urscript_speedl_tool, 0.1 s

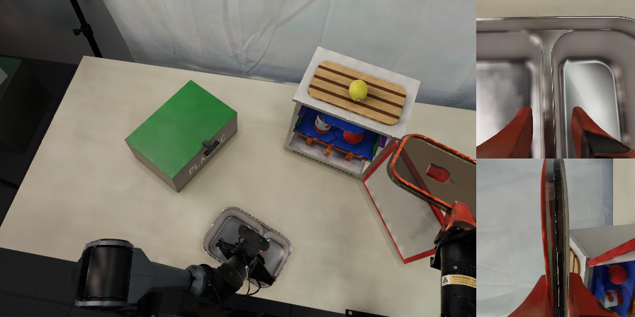R 395 596 173, 34 22 92, -7 98 -21, 14. L 39 916 160, 33 84 42, 81 -3 -58, 29. Camera 970, 0 90 43, 100 0 0

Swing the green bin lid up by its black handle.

speedl(in_tool([0.000, 0.000, 0.000, 0.00, 0.00, 0.00]), a=5) # right
rq_move(255) # right
speedl(in_tool([0.073, -0.062, -0.050, -0.45, -0.08, 0.15]), a=5) # left
rq_move(177) # left
